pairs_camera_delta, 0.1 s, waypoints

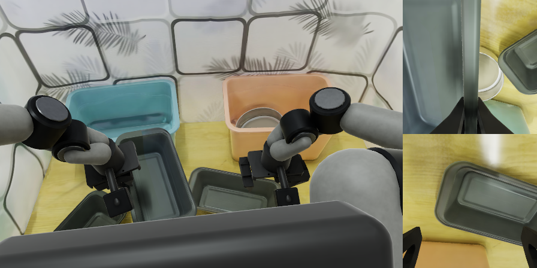R 154 115 701, 4 65 76, -99 10 -3, 89. L -159 104 667, 16 55 82, -93 36 -6, 9. Camera 790, -3 -65 -76

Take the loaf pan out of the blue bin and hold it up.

L: position x=-4 y=+33 z=-17 rotation rx=-3.6 ry=+3.8 rz=+4.7 grip=-9
